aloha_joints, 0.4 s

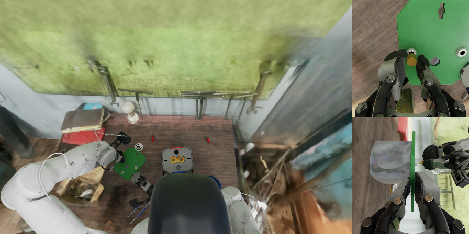R joints -38 -84 -21 -77 -134 25 38, 336 225 79, 58 81 -3, 2 3 100, 6. L joints -43 -47 71 -104 -23 1 -26, 425 294 114, 23 -14 -96, -53 -85 0, 13. Camera 78 20 1211, 49 -1 -87, 1 -100 2
[-0.747, -0.812, 1.240, -1.816, -0.406, 0.012, -0.452, 0.11, -0.667, -1.466, -0.364, -1.339, -2.337, 0.440, 0.655, 0.05]

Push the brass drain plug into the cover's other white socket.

[-0.736, -0.812, 1.241, -1.816, -0.402, 0.016, -0.441, 0.00, -0.667, -1.466, -0.364, -1.339, -2.337, 0.440, 0.655, 0.00]
